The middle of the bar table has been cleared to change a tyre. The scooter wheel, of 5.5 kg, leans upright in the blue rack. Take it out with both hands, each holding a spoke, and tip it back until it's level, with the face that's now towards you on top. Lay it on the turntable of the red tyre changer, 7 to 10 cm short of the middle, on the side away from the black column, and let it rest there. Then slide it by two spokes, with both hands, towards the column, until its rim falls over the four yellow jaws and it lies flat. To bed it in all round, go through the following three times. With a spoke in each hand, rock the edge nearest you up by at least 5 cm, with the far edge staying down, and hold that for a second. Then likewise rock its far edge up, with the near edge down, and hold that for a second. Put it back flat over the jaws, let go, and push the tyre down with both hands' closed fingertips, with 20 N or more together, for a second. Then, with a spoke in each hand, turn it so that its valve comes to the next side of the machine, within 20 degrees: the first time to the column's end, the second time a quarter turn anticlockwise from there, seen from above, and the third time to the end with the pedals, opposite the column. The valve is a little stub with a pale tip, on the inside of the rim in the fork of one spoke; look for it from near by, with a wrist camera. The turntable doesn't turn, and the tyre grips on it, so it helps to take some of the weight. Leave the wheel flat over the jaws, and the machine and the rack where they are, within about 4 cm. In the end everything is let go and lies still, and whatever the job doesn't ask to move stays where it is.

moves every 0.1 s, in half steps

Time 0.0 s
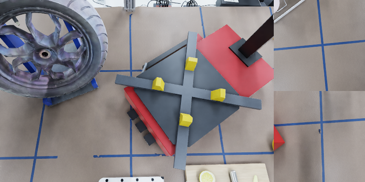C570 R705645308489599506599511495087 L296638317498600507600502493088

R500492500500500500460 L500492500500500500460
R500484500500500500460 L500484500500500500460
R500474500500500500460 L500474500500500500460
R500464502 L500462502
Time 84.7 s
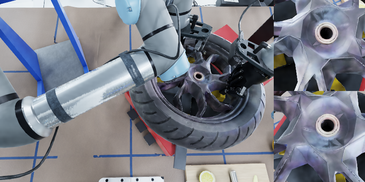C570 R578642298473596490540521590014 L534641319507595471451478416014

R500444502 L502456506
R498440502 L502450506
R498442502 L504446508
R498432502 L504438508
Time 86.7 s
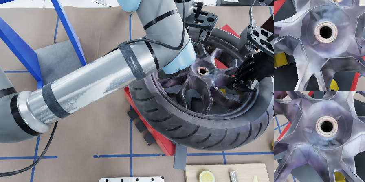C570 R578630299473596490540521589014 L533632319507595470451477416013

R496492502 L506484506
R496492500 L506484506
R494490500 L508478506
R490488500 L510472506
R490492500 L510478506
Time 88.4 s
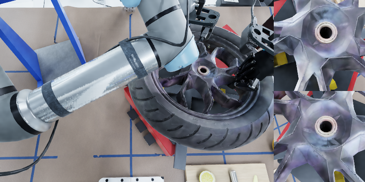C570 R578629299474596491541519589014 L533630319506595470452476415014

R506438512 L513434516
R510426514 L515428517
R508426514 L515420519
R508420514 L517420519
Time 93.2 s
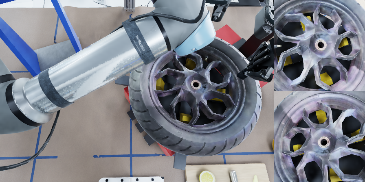C570 R579616300474596491541519589006 L534615321506596471452478415005

R500500500500500500523 L500500500500500500523
R500500500500500500512 L502500500500500500515
hold
hold
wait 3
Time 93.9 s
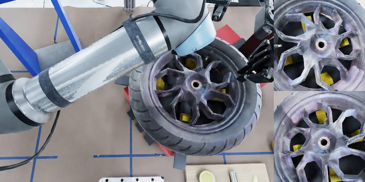C570 R579616300474596491541519589024 L534615321506596471452478415024

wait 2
R500502496502500498500 L498500498502502498500
R500502494504500498500 L496502498504502496500
R502502490506502496500 L494502498506502494500
R502502488506502496500 L490506498508502494500
R503502486508502496500 L488506500508502494500
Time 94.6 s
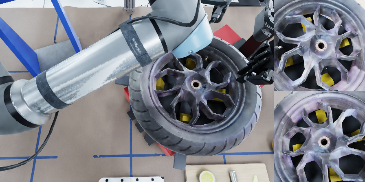C570 R579616299475597493541517590024 L534615321508596473451481415024

R503502486508502496500 L488506500508504492500
R503502486508502496500 L488506500508504492500
R501502486508502496500 L488506500508504492500
R501502486508502496500 L490504500508502494500
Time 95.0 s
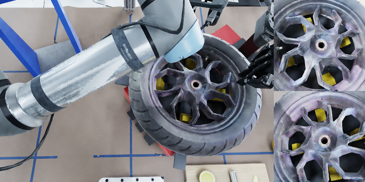C570 R579616298477597497542513590024 L534615320511596476448485416024

R501502486508502496500 L490504500510502494500
R501502486508502494500 L490504500510502494500
R503502486508502494500 L488506500510502494500
R503502486508502494500 L488506500508502494500
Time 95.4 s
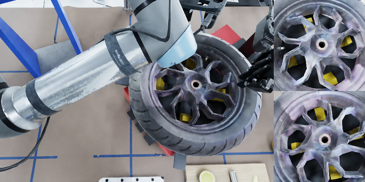C570 R579616296479598500543509590024 L533615320514597480447490416024

R503502486508502494500 L488506500508504492500
R503502486508502496500 L488506500508504492500
R503502486508502496500 L490506500508504492500
R501502486508502496500 L490504500508502494500
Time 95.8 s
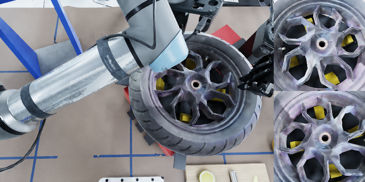C570 R579616295481598503544505590024 L532616320517597482446494416024

R501502486508502496500 L490504500508502494500
R502510490506502496505 L492514500506502496505
R502518494504502498505 L494524500504502496505
R500526496502502498505 L496532498502500498505
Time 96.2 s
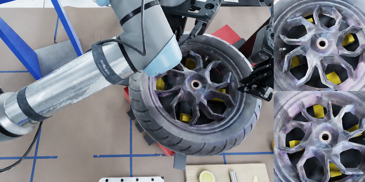C570 R580617293483598506545502589026 L531616320519597485444498417025

R500532498502502498505 L498538498502500500505
R500536500 L500540498
R500538500 L500542498
R500538500 L500544498
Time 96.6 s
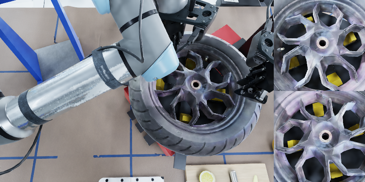C570 R579621293483598507545501589029 L532620319520597486444499417029

R500538500 L500544498
R500540500 L500544498
R500540500 L500546498
R500540502 L500546498
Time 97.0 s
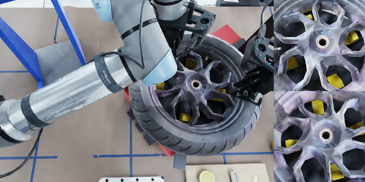C570 R579625293483598507545501589029 L532625319519597486444499417029

R500540502 L500546498
R500538502 L500546498
R500538500 L500544500
R500538500 L500544500
